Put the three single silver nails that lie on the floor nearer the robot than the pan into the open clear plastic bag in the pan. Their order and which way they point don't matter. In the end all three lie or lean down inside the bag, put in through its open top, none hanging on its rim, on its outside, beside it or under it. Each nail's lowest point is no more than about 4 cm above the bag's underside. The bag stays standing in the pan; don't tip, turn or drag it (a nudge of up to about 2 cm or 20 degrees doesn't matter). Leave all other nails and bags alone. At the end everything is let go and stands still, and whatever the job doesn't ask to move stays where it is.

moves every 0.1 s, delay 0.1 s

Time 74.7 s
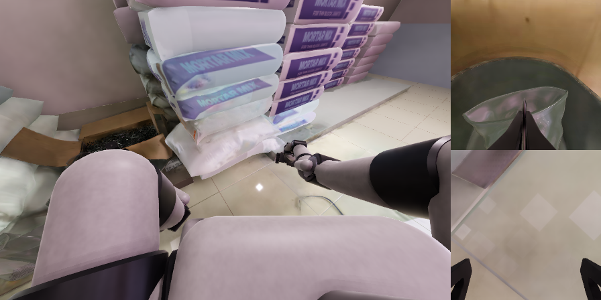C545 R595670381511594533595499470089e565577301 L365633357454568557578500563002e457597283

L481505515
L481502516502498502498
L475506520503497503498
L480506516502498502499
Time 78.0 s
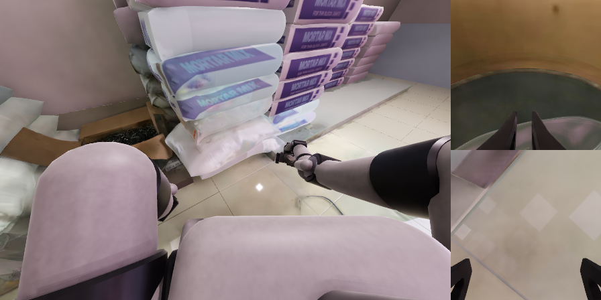C545 R595670381511594533595499470089e565577301 L358648360449564557575501566012e451592286

L511464492495502495536
L521465483490504491536
L527468479488504490524
L529472478488504489506
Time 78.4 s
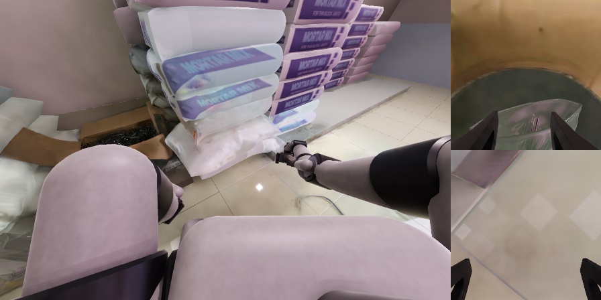C545 R595670381511594533595499470089e565577301 L365632356458575551578500563047e453595284

L516485485492503494500
L498493491
L496501496
L498504497
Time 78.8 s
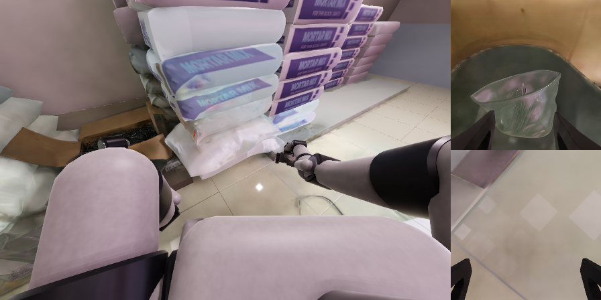C545 R595670381511594533595499470089e565577301 L370628352464580548580500561048e451596282

L498502499
hold
hold
hold
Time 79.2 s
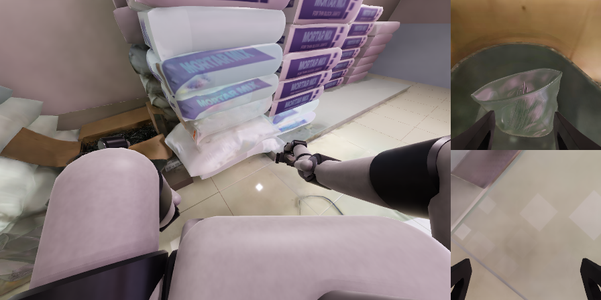C545 R595670381511594533595499470089e565577301 L370628352464580548580500561048e451596282

hold
hold
hold
hold
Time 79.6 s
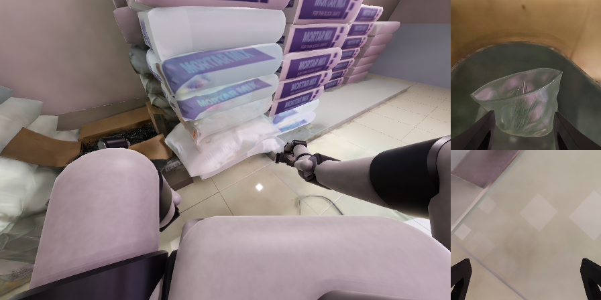C545 R595670381511594533595499470089e565577301 L370628352464580547580500561048e451596282

hold
hold
hold
hold
